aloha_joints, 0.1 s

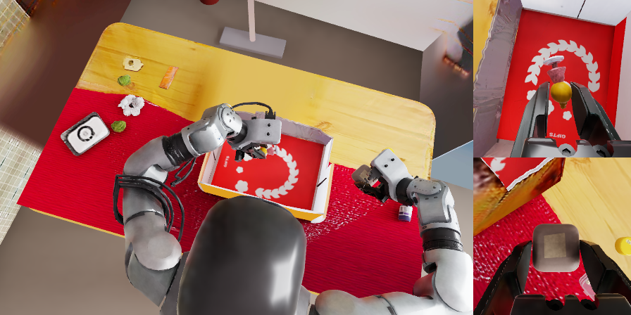R joints -57 -70 55 24 44 14 54, 325 -224 59, 31 50 -81, 84 -54 -1, 52. L joints -69 46 -42 -5 -24 61 -59, 300 33 98, 6 -58 -81, -98 -17 5, 22. Camera 57 20 787, 29 10 -95, 30 -95 -1
[-1.203, 0.799, -0.742, -0.094, -0.419, 1.063, -1.022, 0.27, -1.000, -1.228, 0.952, 0.424, 0.768, 0.241, 0.944, 0.63]

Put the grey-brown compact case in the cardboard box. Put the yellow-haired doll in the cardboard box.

[-1.165, 0.544, -0.766, -0.024, -0.370, 1.152, -0.782, 0.00, -1.000, -1.228, 0.952, 0.424, 0.768, 0.241, 0.944, 0.13]
